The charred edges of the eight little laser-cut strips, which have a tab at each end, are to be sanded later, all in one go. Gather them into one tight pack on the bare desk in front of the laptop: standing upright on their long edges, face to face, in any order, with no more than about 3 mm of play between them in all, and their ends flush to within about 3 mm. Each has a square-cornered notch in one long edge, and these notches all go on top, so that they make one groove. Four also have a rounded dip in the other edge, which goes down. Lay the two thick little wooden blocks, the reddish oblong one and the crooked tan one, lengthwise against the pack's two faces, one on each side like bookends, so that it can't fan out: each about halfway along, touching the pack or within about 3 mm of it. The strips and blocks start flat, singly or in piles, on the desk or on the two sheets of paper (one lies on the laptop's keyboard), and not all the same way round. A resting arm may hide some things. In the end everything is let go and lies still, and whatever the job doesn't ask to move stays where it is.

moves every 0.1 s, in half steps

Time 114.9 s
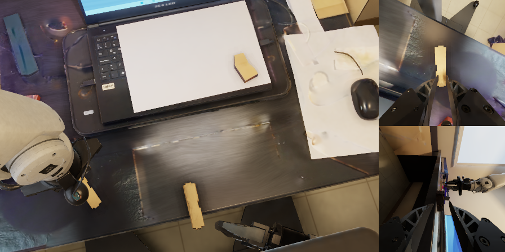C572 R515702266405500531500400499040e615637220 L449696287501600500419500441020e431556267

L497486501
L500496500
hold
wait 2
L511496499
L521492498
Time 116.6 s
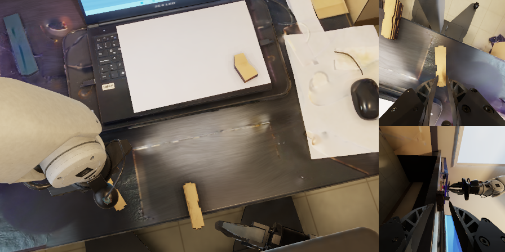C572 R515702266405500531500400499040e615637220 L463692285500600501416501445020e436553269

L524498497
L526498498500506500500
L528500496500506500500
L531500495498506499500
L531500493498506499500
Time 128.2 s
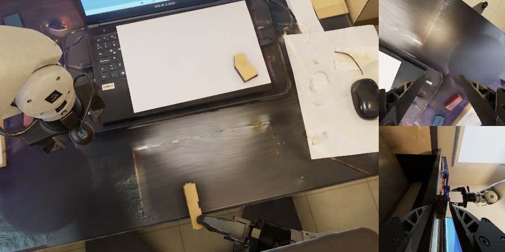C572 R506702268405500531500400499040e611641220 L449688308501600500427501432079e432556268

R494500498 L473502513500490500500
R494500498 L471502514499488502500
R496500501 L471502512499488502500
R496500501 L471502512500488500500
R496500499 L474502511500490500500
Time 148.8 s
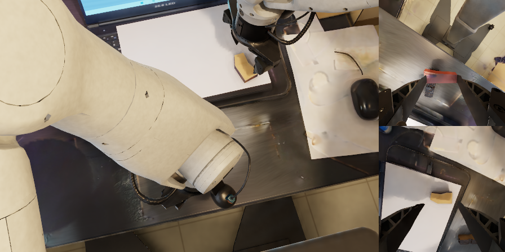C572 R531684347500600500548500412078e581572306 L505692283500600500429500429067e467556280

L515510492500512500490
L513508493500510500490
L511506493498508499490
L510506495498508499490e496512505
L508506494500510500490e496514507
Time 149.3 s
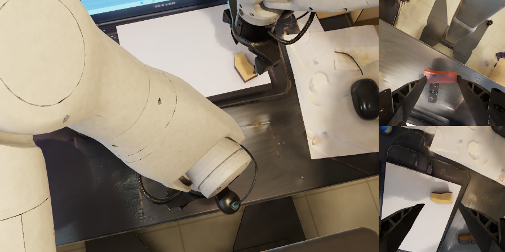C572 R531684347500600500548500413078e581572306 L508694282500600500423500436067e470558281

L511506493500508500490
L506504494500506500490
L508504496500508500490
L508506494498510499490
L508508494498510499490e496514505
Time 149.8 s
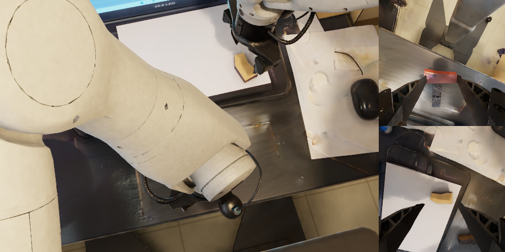C572 R532684347500600500548500413078e581572306 L510695281500600500419500442067e471560282

L506508495500508500490e492516506
L506504495
L506502495500504500490
L508504496500506500490
L508506494500508500490
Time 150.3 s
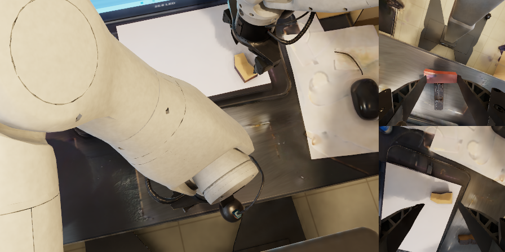C572 R532684347500600500548500413078e581572306 L511696281500600501416501446067e471562283

L506506495500506500490
L503502497e491510503
Le488510505
hold
hold
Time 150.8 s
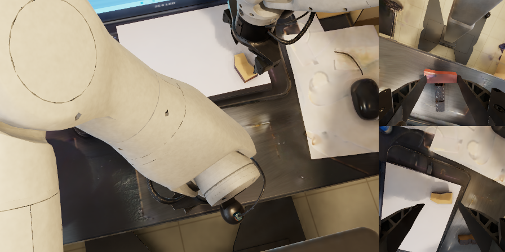C572 R532684347500600500548500413078e581572306 L512697280500600501415501447067e470563283

hold
L499512502
L498524506
L498530506
L501530504
L499520502
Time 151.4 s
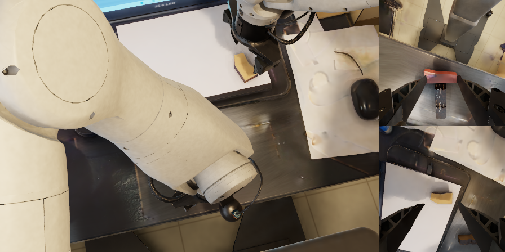C572 R532684347500600500548500413078e581572306 L511702282500600501415501447067e471567285

L496512505
L495508511
L494506513
L493504508
L493502508
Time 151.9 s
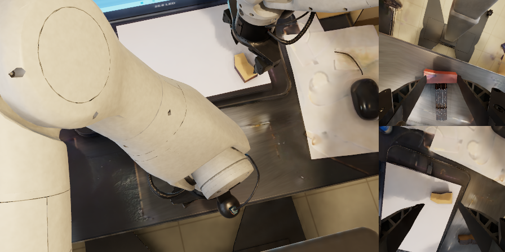C572 R532684347500600500548500413078e581572306 L511703283501600500415501448067e471568285

L491502510
L490502512
L490502514
L490502514
L490502512
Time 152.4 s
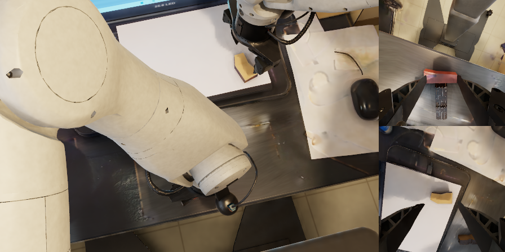C572 R532684347500600500548500413078e581572306 L510703284501600500415501448067e471568285

L490502512
L491502510
R498512499 L491502510
R496524501 L493502508
R496526499 L493502508
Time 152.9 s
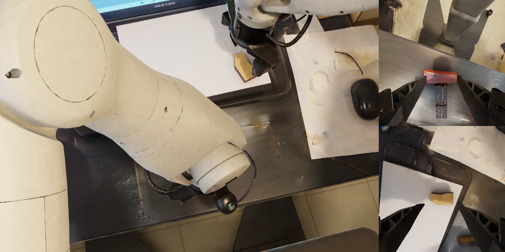C572 R531687347500600500548500413078e580574306 L510703285501600500415501448067e471568285

R498526499 L495500503
R497528501 L498500499
R498522499
R498520499 L499498489497508501490
R498520499 L499496483497516501490
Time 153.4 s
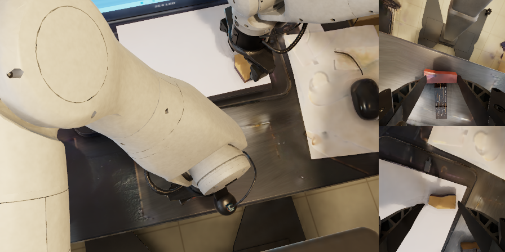C572 R531693347500600500548500412078e578577307 L510703284500600500413500451067e471568285

R498516499 L492496485500528500490
R500510500 L485498487500536500490
R499508502 L480498492501538503490
R500506500 L479496494502538501490e494490498
L476496495500538500490e486494498
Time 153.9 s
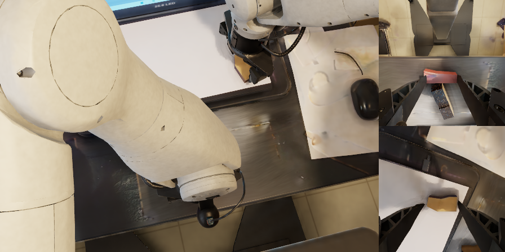C572 R531695347500600500548500412078e578579307 L507703281500600500402501479067e473565284

L476498495500536500490
R500502500499500502471 L477496499502536501490
R500502500499500502471 L477496499499538502490
R500502500500502500483 L475496505499538502490e484496499
R500500500500502500489 L477498507502538501490e475500501
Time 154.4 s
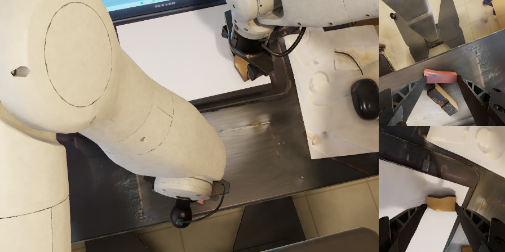C572 R531695347500600500548500412061e578579307 L501702281500600500402500518067e473562283

R498500499500500500489 L479500506500534500490
R498500499498500499489 L479500506498536499490
R498494499 L479498514500538500490
R498490499 L480500519501538503490e485500500
R498482499 L484500518501530503490e479504502
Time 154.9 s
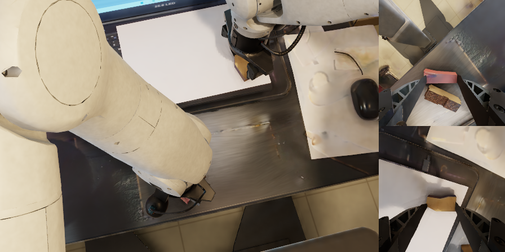C572 R531694347500600499548499412061e578579307 L496702284499600499414500551067e471561282

R500478500 L492500512501520498490
R499476502 L493500510501518498490
R499480502 L491500510500516500490
R497482501 L492500512500516500490
R498484499 L495500511502516501490e485504502
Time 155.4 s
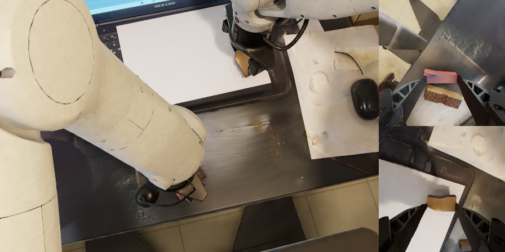C572 R531690347500600499548499412061e579576307 L495702286501600499422501563067e470560282

R498484499 L495500511501514503490e480506502
R500484500 L498500508498512499490
R500486500 L500500508501512498490
R500488500 L496500507500508500490
R498492499 L496500507500510500490
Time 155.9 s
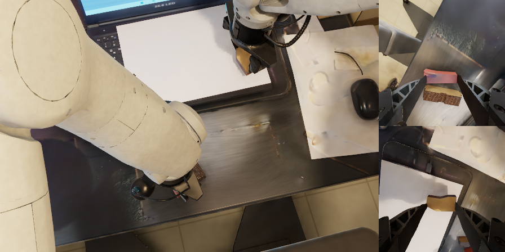C572 R531687347500600499548499412061e579574306 L494702288501600499431501572067e467561282

R497496501 L496500511502514501490
L496500511500514500490
L496500511500514500490e489504501
L494500513501514503490e487504500
L500500508500508500490
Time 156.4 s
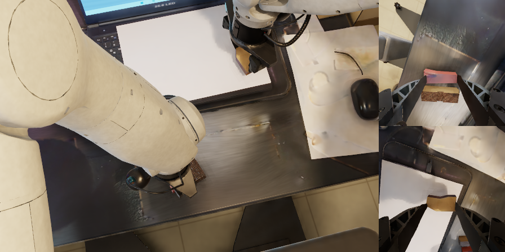C572 R531687347500600499548499412061e579574306 L493702290500600500441500581067e467561282

L501500509501510498490
L499500510500512500490
L497500510500512500490
L498500506500508500490
L497500503
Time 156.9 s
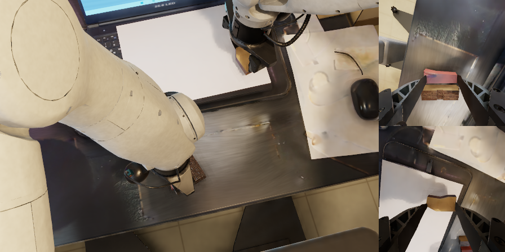C572 R530687347500600499548499412061e579574306 L493702292501600499448501585067e467562283

hold
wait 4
L508504502
L514510502
L518512501
L518510503
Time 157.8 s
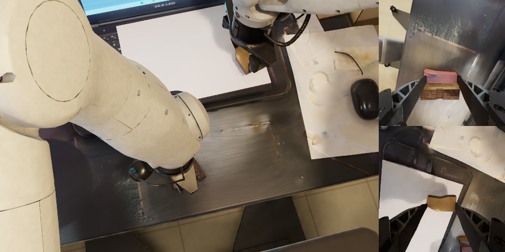C572 R530686347500600499548499412061e579574306 L495703293500600499448501585067e468563283

L515506507
L513502504
L511502504e491510503
L510502501e489510503
L508502500
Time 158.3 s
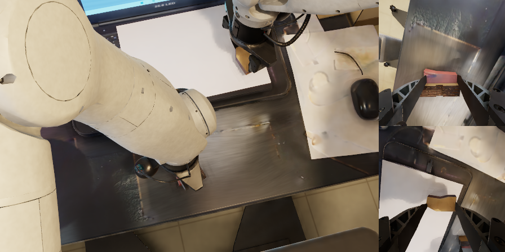C572 R530686347500600499548499412061e579574306 L497704294500600499448500585067e468565284

L508502500
L506502500
L506502500
L506502500502500501514
L506502500502500501514
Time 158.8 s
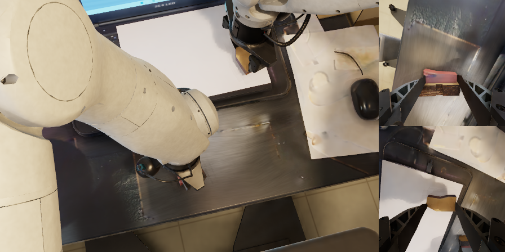C572 R530686347500600499548499412061e579574306 L497704294499600500448500585074e469565284

L505502497501500498509
hold
hold
hold
L500494500
L500486500
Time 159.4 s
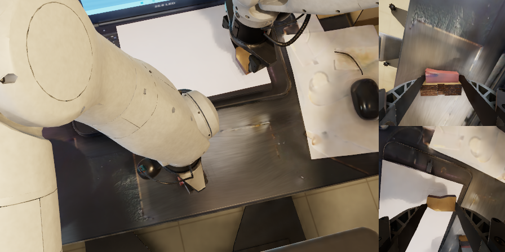C572 R530686347500600499548499412061e579574306 L498704294500600500448500585079e468565284

L499476502
L499470504
L501470504
L501470504e484480491
L501470503e482480490
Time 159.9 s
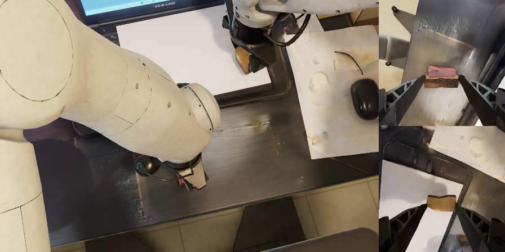C572 R530686347500600499548499412061e579574306 L498697294500600500448500585079e466559282

L501472504
L501484504
L499494502
hold
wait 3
R497500489 L492494500
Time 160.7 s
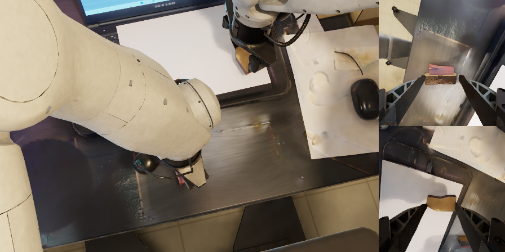C572 R530686347500600499548499412061e579574306 L498694294500600500448500585079e465557281

R493500477 L482488499
R490500472 L473486500
R490500472 L473486500
R490500472 L473486500
R490500472 L475486501
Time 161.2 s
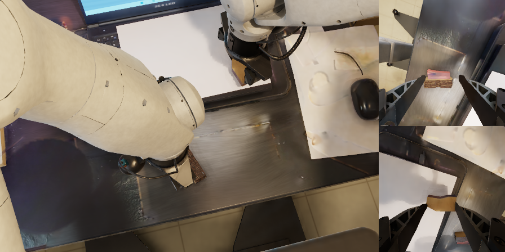C572 R528686340501600499548499412061e580573306 L492690293500600500448500585079e461553278

R493500483 L483490501
R495500484 L481492500
R493500481502498501490 L475492499
R491500476 L471490499
R491498476 L471490499
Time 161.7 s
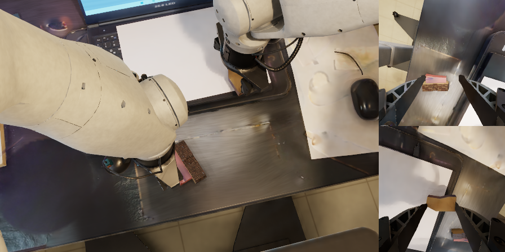C572 R526686335501600500549500413061e581572305 L486688293500600500448500585079e457550276

R491498476 L471490499
R493500477 L471492499
R493500477 L471492499
R492500479 L469492499
R491500481 L469492499
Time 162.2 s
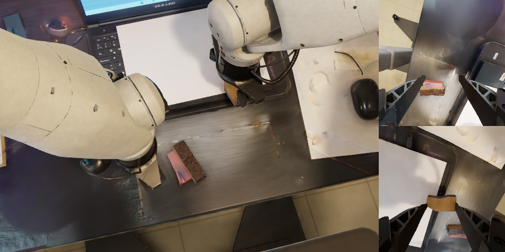C572 R524686329500600500549500413061e581572305 L479686292500600500448500585079e453548273

R493500481 L471492499
R494500479 L471492499
R492500479499498502490 L469492499
R491500481 L470494497
R493500481 L471494497
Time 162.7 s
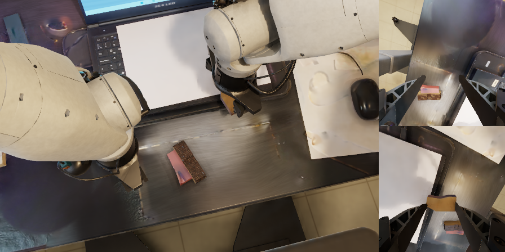C572 R522686325500600500550500413061e581571305 L472684292500600500448500585079e449545270

R493502481 L471494497
R495502482 L469494499
R495504482 L469494499
R495504484 L469494499
R495504484 L469494499
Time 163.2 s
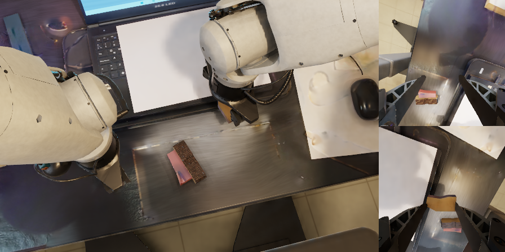C572 R520687321500600500549500413061e581572305 L464683291500600500448500585079e446543267

R493504481 L470494497
R493504481 L471494497
R493506481500498500490 L471496497
R493508481 L469496499
R494510479 L469496499
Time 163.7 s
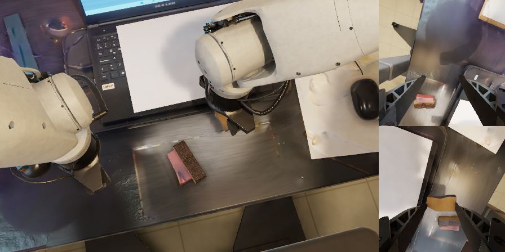C572 R519688317500600500550500413061e580573306 L457682290500600500448500585079e443542265

R494512479498498499490 L469496499
R493510481 L471496499
R491514481 L483498501
R493518477500498500490 L493500502
R493518475
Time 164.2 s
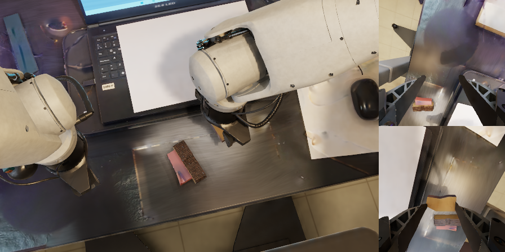C572 R517691312500600500551500414061e579575307 L453681290500600500448500585079e441541263

R492516479e484502504
R493516481e482500503
R498516485500496500490
R501512490
R501512490
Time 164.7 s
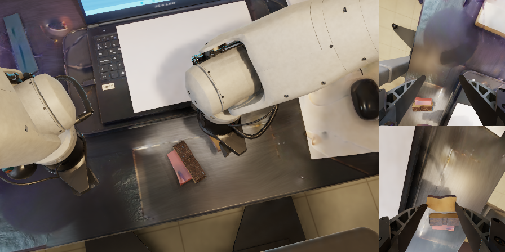C572 R515694308500600499552500415061e576576307 L453681290500600500448500585079e441541263

R499514489
R498514487
R497510489e483496501
R497510489e481492500
R502510494
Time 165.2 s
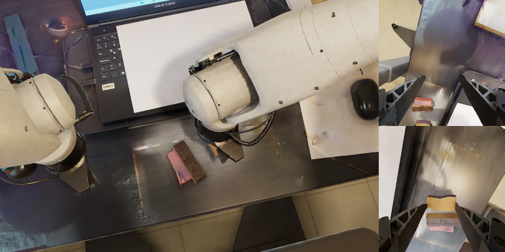C572 R514697306499600500552500415061e573577308 L453681290500600500448500585079e441541263

R502510492501498498490
R500510492
R500508494
R500508494
R500510494500498500490
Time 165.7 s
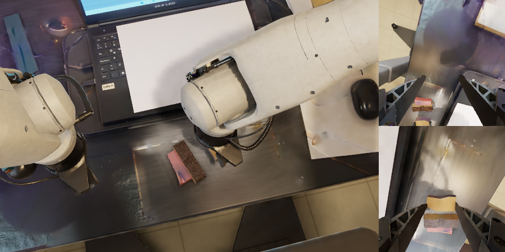C572 R514698305500600500553500415061e572578308 L453681290500600500448500585079e441541263

R500510494e487494500
R499510496e485494500
R503506499
R501506496
R502508494
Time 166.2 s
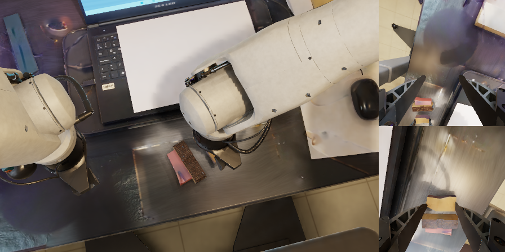C572 R514700304500600500554500416061e570578308 L453681290500600500448500585079e441541263

R502510494
R502508494
R501506496e490494499
R503502499e490492499
R503500503
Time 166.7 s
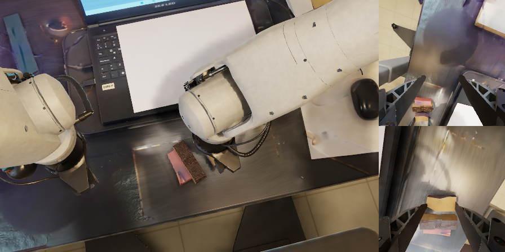C572 R513701303500600500554500416061e568578308 L453681290500600500448500585079e441541263

hold
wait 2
R490508499
R476512495
R475510492
R480508492
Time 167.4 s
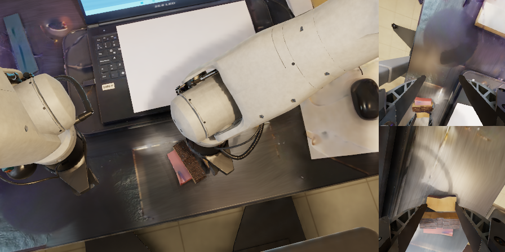C572 R510703302500600500554500416061e565580309 L453681290500600500448500585079e441541263

R485504493
R487502494e480494498
R491500495e480490498
R496500499
R496500499
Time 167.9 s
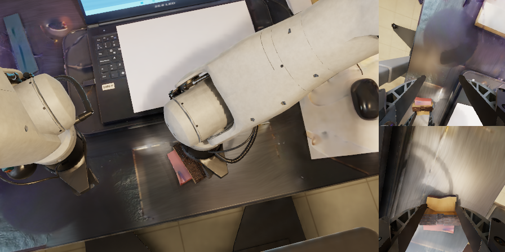C572 R508704301500600500554500416061e562580308 L453681290500600500448500585079e441541263

R495500496
R495500496
R495500496
R497500497500498500519
R497500497500498500519e490492499
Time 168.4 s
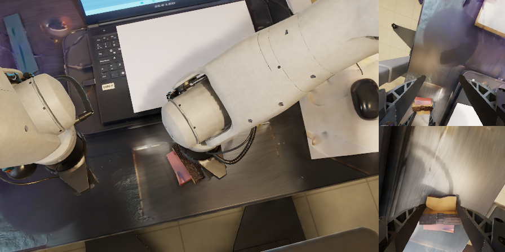C572 R507704300500600500554500416072e561580308 L453681290500600500448500585079e441541263

R498500499500500500513e492492500
hold
hold
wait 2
R500494500
R500488500
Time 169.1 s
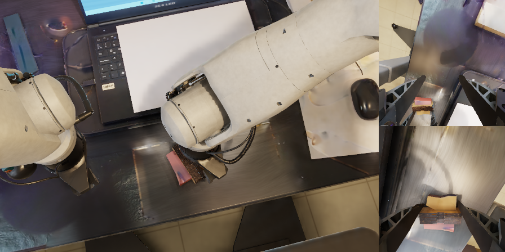C572 R507703300500600500554500416079e560578308 L453681290500600500448500585079e441541263

R501472498
R499460497
R496458499
R498460499
R498454499e502452488
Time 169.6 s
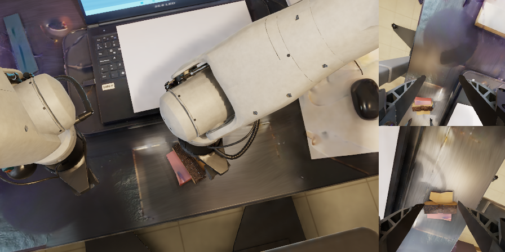C572 R507694300500600500554500416079e562571307 L453681290500600500448500585079e441541263

R498446499e500446485
R501456503
R500466500
R499482497
R499492497
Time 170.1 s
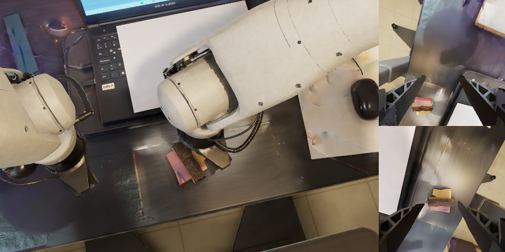C572 R507686301500600500554500416079e563563305 L453681290500600500448500585079e441541263

R499498496
hold
hold
hold
hold
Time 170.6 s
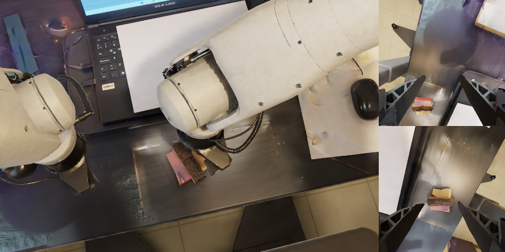C572 R507685300500600500554500416079e563563305 L453681290500600500448500585079e441541263

hold
hold
hold
hold
hold
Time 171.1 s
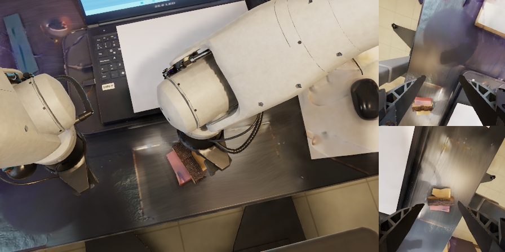C572 R507685300500600500554500416079e563563305 L453681290500600500448500585079e441541263

hold
hold
hold
hold
hold
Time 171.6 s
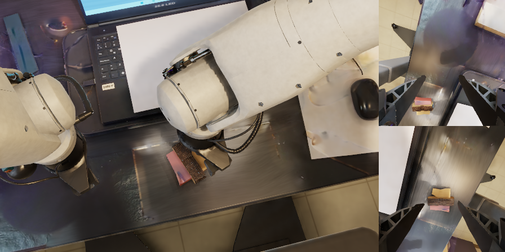C572 R507685300500600500554500416079e563563305 L453681290500600500448500585079e441541263

done
